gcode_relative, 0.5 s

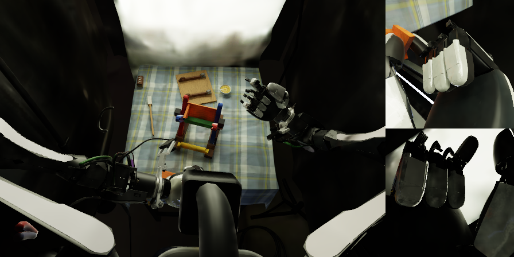R 410 -145 265, 28 10 95, -56 -79 25, 22, tips 45 96 67, 46 48 72, 24 75 6, 38 73 -9, 50 73 -26. L 219 38 55, 15 -6 -99, -25 -97 2, 6, tips 39 -88 69, 39 -55 70, 23 -73 11, 38 -73 -4, 48 -73 -18. Camera -12 25 755, 50 1 -86, 3 -100 1

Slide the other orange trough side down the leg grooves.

T1 G91 G1 X3.8 Y-10.0 Z8.4 A0.3 B-0.5 C-0.6 S19.7
T2 G91 G1 X16.1 Y-8.4 Z18.3 A1.6 B5.4 C0.0 S0.0
